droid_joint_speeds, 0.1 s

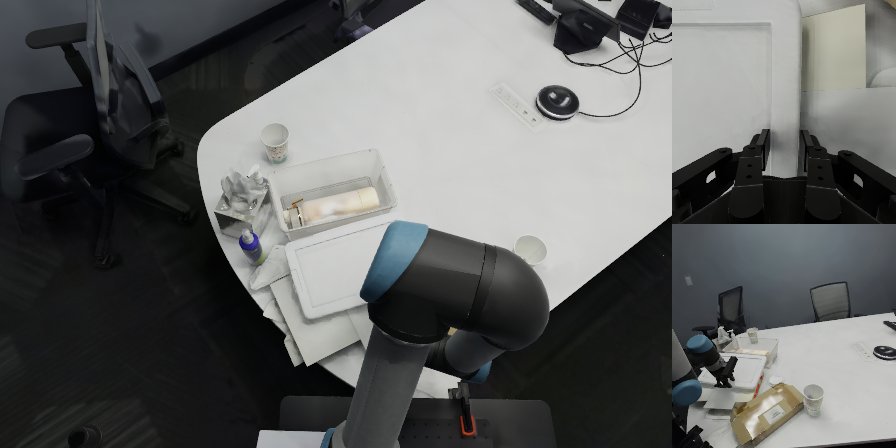R joints -199 -55 142 -193 -78 55, 460 40 98, 31 12 -94, -90 -29 -33, 27. Camera 31 171 1310, 46 -1 -89, -1 -100 0

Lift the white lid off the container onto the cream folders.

[0.04, -0.13, 0.00, 0.36, -0.17, -0.09, 1.00]
